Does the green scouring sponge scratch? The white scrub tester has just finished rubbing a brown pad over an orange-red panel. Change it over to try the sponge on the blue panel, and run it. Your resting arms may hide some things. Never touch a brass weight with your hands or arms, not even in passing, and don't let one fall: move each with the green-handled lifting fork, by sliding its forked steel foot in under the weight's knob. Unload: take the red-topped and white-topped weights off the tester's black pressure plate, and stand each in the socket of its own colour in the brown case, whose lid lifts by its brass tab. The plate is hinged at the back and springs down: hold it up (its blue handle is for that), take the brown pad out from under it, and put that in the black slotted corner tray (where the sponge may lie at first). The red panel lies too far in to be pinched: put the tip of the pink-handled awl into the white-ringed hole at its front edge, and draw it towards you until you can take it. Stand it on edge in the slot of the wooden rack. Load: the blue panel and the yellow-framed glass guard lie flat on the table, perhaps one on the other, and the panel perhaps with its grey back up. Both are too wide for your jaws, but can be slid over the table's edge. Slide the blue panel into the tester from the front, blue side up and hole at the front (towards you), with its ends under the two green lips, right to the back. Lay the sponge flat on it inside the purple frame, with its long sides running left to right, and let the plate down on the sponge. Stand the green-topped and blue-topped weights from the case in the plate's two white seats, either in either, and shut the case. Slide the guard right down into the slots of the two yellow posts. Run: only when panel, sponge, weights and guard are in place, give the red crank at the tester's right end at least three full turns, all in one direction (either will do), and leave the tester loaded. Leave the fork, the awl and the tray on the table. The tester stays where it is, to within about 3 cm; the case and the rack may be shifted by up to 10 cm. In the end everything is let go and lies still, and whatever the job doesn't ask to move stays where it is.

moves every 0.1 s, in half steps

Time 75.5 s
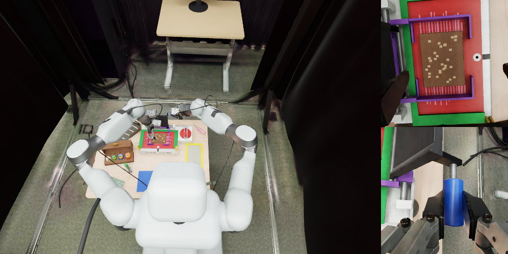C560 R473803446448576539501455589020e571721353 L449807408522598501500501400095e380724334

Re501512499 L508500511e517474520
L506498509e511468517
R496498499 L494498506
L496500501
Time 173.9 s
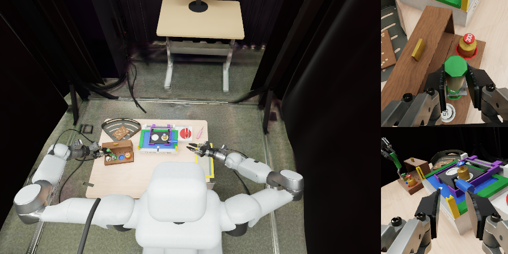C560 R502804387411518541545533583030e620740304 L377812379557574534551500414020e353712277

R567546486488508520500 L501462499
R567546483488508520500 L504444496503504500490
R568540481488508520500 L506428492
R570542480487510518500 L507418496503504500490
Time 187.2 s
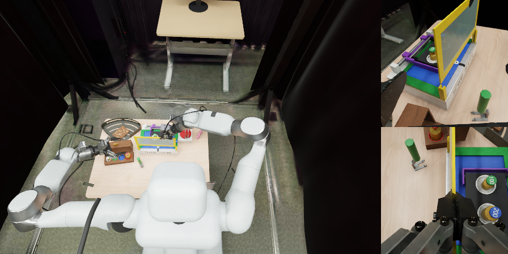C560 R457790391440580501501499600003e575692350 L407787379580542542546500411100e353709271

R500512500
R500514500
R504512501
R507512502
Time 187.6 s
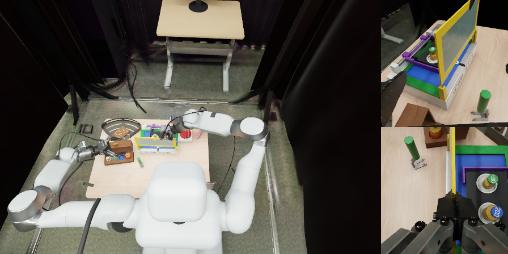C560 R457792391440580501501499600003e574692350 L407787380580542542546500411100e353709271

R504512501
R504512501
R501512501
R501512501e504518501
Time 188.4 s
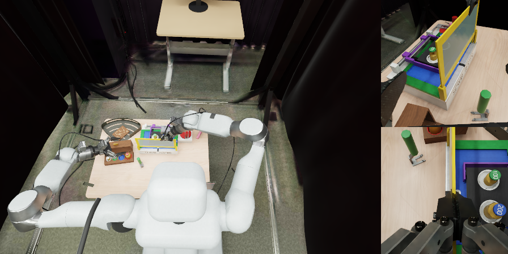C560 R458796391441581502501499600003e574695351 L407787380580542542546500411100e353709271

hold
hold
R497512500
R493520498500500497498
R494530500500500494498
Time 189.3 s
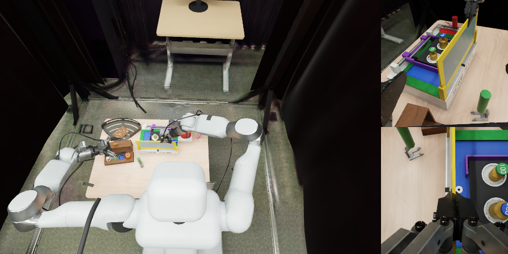C560 R457804391444583502502499600003e571699353 L407787379580542542546500411100e353709271

R500518500e503522503
R500510500500500500528e504518501
R499502501500500500528
R501502501500500500522
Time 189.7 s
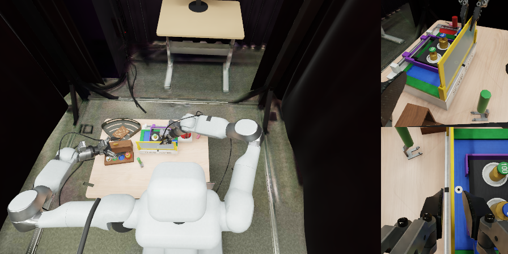C560 R456805391444582502502499600026e571701353 L407787379580542542546500411100e353709271

R503502500500500500507
R503502497
R503504497
R501504499
hold
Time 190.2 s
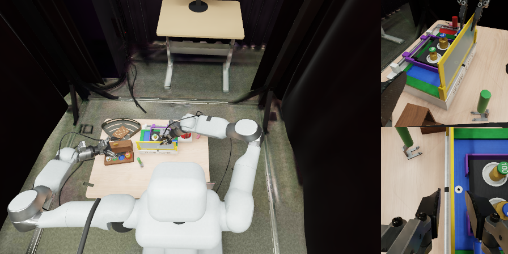C560 R456805391443582502502499600029e571700353 L407787379580542542546500411100e353709271

hold
R511472500
R523444500
R524430502
R537450512501512501525
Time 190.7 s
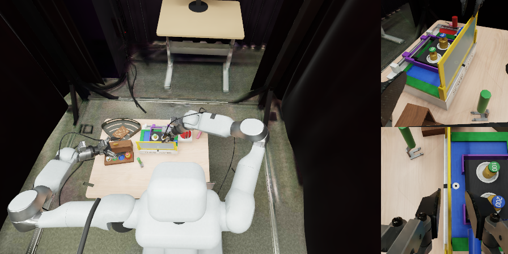C560 R461796392444582503503498600032e576696350 L407787379580542542546500411100e353709271

R552468522500524503525
R546484519499520501518
R544494519499518501506 L484514512496494507460
R553500526501522501500 L468528525488488514460
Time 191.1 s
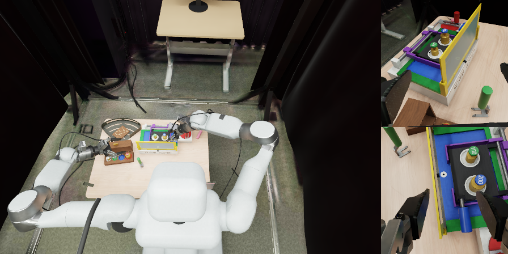C560 R471793397444582512519498598054e585695346 L405789381578546543549499413081e353709271

R563506531501522501500 L466526531488486517460
R560510525500520503500 L467524532490486515460
R560510528500522503500e534496478 L468526531488486517460
R559512526499522501500e530494479 L470526529488488517460
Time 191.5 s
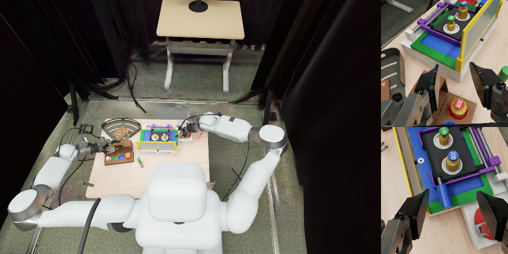C560 R483795404445581521534498594054e594696341 L397796386566560545558497419026e353710272

R560512528499522501500 L468524531490488515467
R563514531500524503500 L465528533488486517481
R560516528500522503500 L466526531490486515495
R553528524499522501500 L468524533490486515500
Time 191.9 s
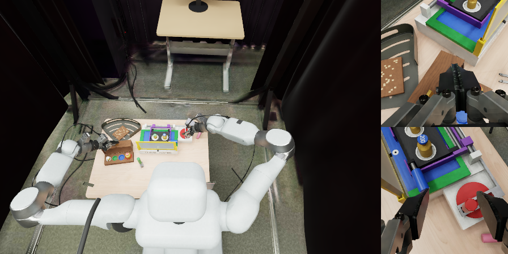C560 R496797410448580530549498587054e600697337 L390803391554571545566497425000e353711275

R549538522500524503500 L466528531488486517500
R545542518499522501500 L471522531490488515500
R525528506499512501500 L483510520496494510500
R507524502500508500500 L487508518497494506500
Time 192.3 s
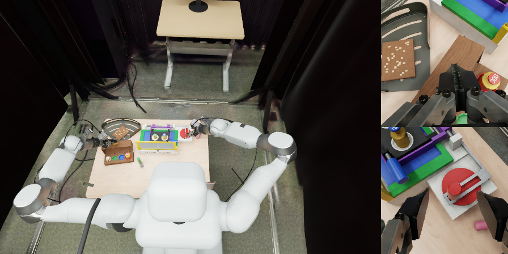C560 R503804413452579537559498581054e603701335 L385807396544578544572498430000e353713279

R503530503500508500500e494510506 L483512517496492507500
R499534496499506501500 L484512518496494507500
R499530499 L487506515496496507500
R500524500499504501500 L490506513497496506500
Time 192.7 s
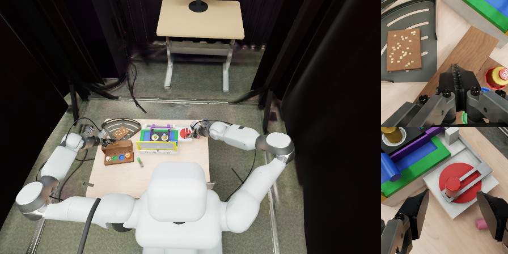C560 R503809413453579539562499578054e602704336 L382810398539582542575499434000e354714281

R500520500500504500500 L493502513499496504500
R500516500500504500500 L493504510
R499516499 L493504510499498504500
R497516497499504501500 L491504508499498504500
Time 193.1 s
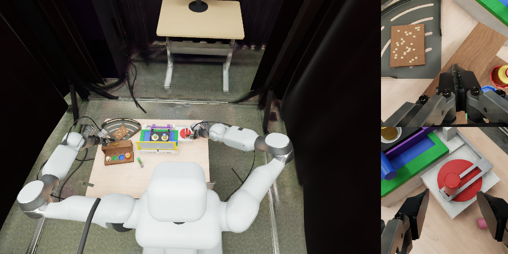C560 R503812414453579540564499577054e602705337 L380812399536584542576499435000e354715282

R499514499 L496502510499498504500
R497508500 L496500507
R496502501 L500498506
L499498504
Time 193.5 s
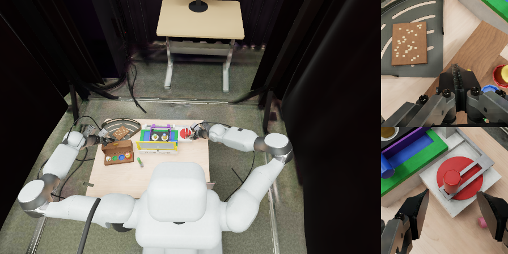C560 R503814413454579540565499576054e602706337 L379812399535584541577500436000e354715283

L499498504
L500498503
hold
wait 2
L501522501
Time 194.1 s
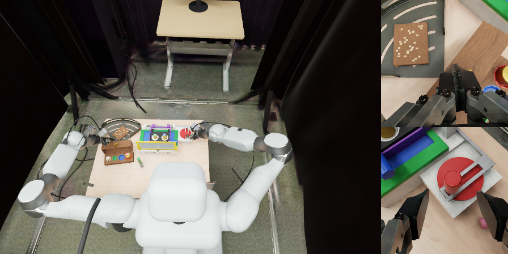C560 R503814414454579540565499576054e601706337 L379812400534584542577501436000e354715283

L501544501
L503548477
L499536459499498499500
L502514445503500497500
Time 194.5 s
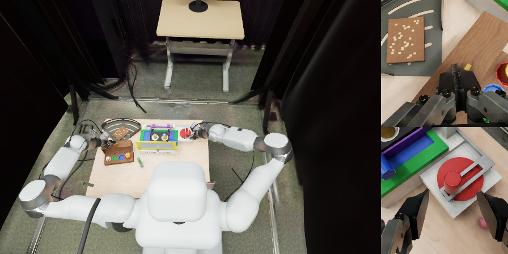C560 R503814414454579540565499576054e601706337 L380817397535583544577502436000e354715282

L505506436504500496500
L507508429503500494500
L507514429502500493500
L508520431502500493500
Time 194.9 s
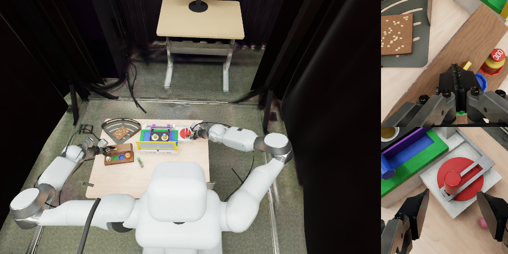C560 R503814414454579540565499576054e601706337 L381817387538579548577502436000e353710273

L508524434503500494500
L510532435503500494500
L508536436504500493500
L507544441504500493500
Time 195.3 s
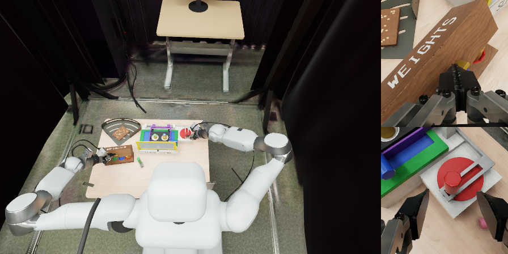C560 R503814414454579540565499576054e601706337 L383821377542574552577502436000e353707268

L505550445503500494500
L504550455501500496500
L502548465501498496500
R490520510 L502540476501498496500
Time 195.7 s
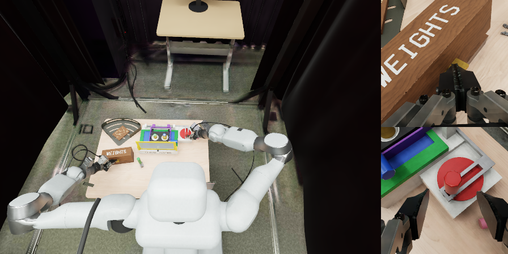C560 R502814414454579540565499576054e601707338 L384829370544571555577502436000e353707269

R477540519 L502536482
R477546519 L485500473
R484536518 L474470461
R487526515 L465460461
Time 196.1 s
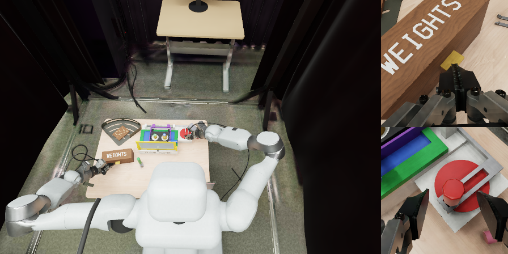C560 R498822418454579540565499576054e595711342 L381828365544571555577501436000e354704267

R487520510 L481466474
R493512504500500500460 L486472480501500499540e504474487
R500504500500500500460 L489476483501500499540e503476492
R500500500500500500464 L486484480499500499540
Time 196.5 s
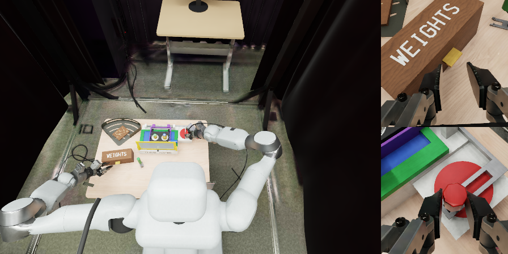C560 R497824419454579540565499576024e593713343 L378822361545570555577501436033e354700263

R501500501500500500483 L490486484499500499533
R500500500500500500486 L490488487500500500521
R500500500500500500486 L492490489500500500511
R500500500500500500486 L495490489
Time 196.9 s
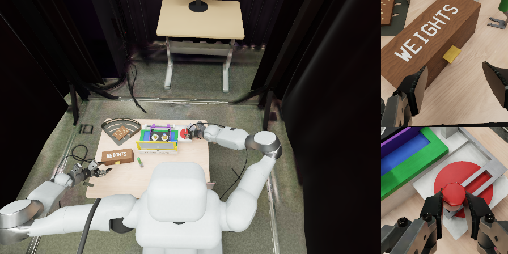C560 R497824419454579540565499576023e593713343 L376820359545570555577501436059e355697261

L495490489
L493490490
L496494493
hold
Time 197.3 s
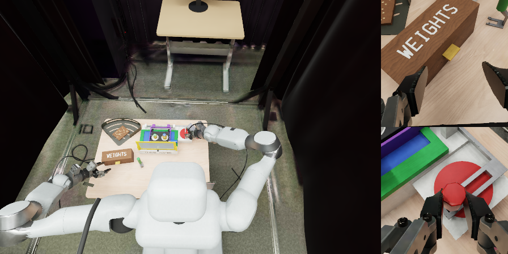C560 R497824419454579540565499576023e593713343 L375819358545570555577501436059e355696260

hold
hold
R518500510
R534500520
R539500537
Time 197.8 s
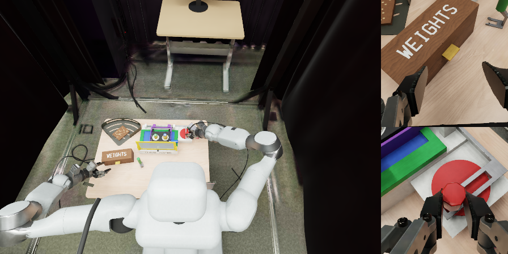C560 R499824420453579539564500577023e594713343 L375818358545570555577501436059e355696260

R537500553
R516498563
R493498554
R474498542
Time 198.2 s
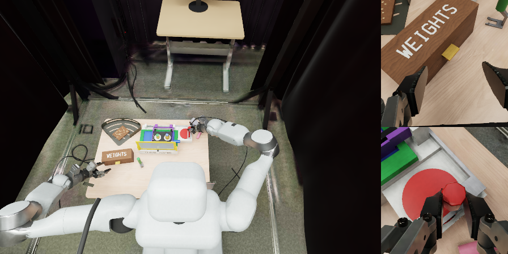C560 R501824430454579540565499576023e590714345 L375818358545570555577501436059e355696260

R461498532e469522516
R453498515e474522514
R449498502
R451500484
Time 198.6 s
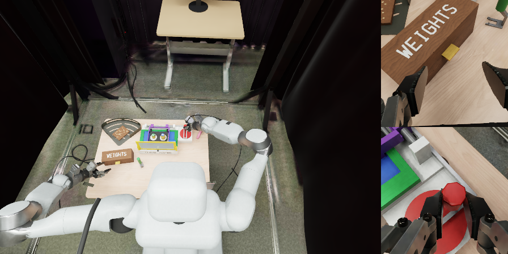C560 R494824433455579541566499575023e585717348 L375818358545570555577501436059e355696260

R451500472
R463500456
R470500443
R497500442
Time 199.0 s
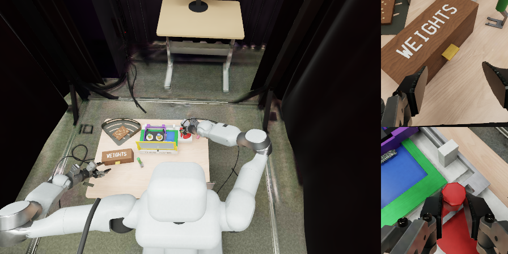C560 R488824426454579541565499576023e586717347 L375818358545570555577501436059e355696260

R514500445e541506477
R532500458e546506472
R541500474
R547500491
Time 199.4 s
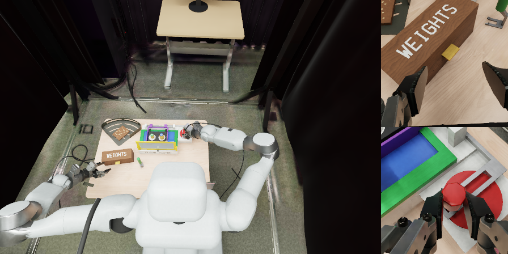C560 R493824419453579540565499576023e593717343 L375818358545570555577501436059e355696260

R551500504
R551500521
R549500533
R535500550
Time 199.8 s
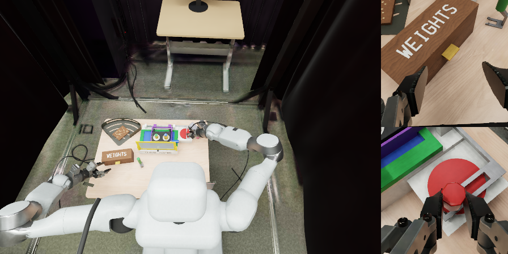C560 R501824422453579539564500577023e596717341 L375818358545570555577501436059e355696260

R524498563
R493498554e474516517
R478498546e469520519
R463498533
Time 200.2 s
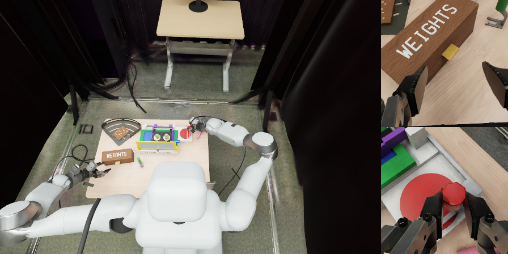C560 R500824432454579540565499576023e591719344 L375818358545570555577501436059e355696260

R456498520
R452498502
R449498491
R454500472
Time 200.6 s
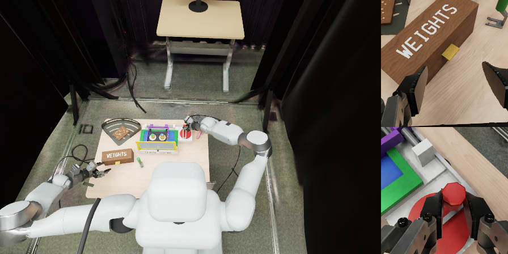C560 R492824433455579541566499575023e586720347 L375818358545570555577501436059e355696260

R455500460
R473500446
R488500439
R512500446
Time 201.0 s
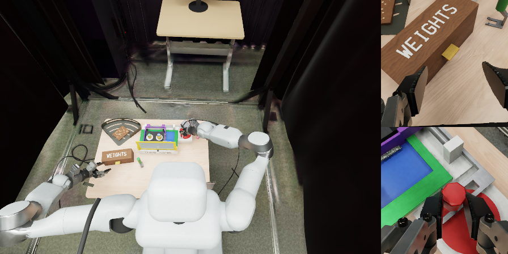C560 R488824424454579541565499576023e589720345 L375818358545570555577501436059e355696260

R529500455
R542500471
R547500485
R549500502
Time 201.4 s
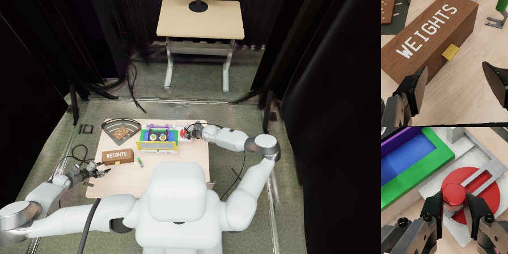C560 R495824418453579540565500576023e595719342 L375818358545570555577501436059e355696260

R551500515
R546500533
R542498546
R524498560
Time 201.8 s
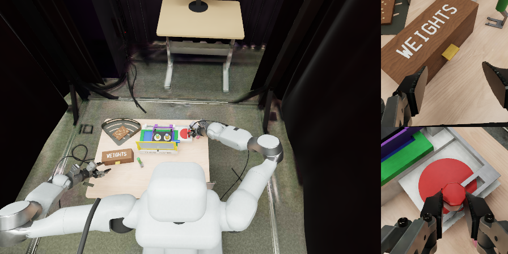C560 R502824424453579540565500576023e596718341 L375818358545570555577501436059e355696260

R503498561e474514517
R481498546e469518519
R467498538
R456498520
